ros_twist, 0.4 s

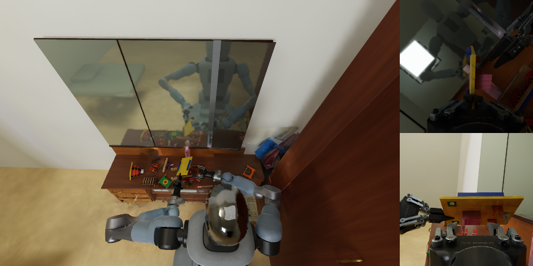R 496 169 169, 21 98 3, 97 -21 9, 57. L 463 252 166, 100 -7 -1, -6 -62 -78, 6. Camera -124 76 1340, 66 2 -75, 3 -100 0

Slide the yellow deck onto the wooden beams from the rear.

right_twist: {linear: {x: 0.014, y: 0.072, z: 0.000}, angular: {x: -0.01, y: 0.00, z: 0.00}}
right_gripper: {position: 0.058}
left_twist: {linear: {x: 0.000, y: 0.000, z: 0.000}, angular: {x: 0.00, y: 0.00, z: 0.00}}
left_gripper: {position: 0.000}
